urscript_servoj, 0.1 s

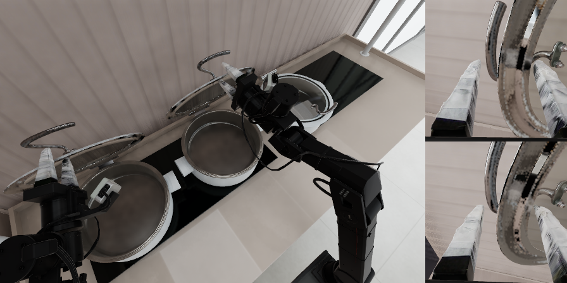R joints 7 115 -109 -23 -1 88, 587 -268 414, 98 10 17, 17 1 -98, 54. L joints -19 114 -105 -27 4 92, 561 161 416, 95 -25 18, 18 -5 -98, 53. Camera 239 2 768, 45 -30 -84, -55 -83 0
servoj([0.1196, 2.0037, -1.9043, -0.4050, -0.0238, 1.5446]) # right
rq_move(118) # right
servoj([-0.3319, 1.9980, -1.8305, -0.4696, 0.0681, 1.5993]) # left
rq_move(122) # left

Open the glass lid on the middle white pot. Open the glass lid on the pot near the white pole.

servoj([0.1004, 2.1258, -2.1562, -0.3897, 0.0057, 1.5519]) # right
rq_move(120) # right
servoj([-0.3009, 2.0912, -2.0793, -0.5175, 0.0194, 1.5897]) # left
rq_move(130) # left
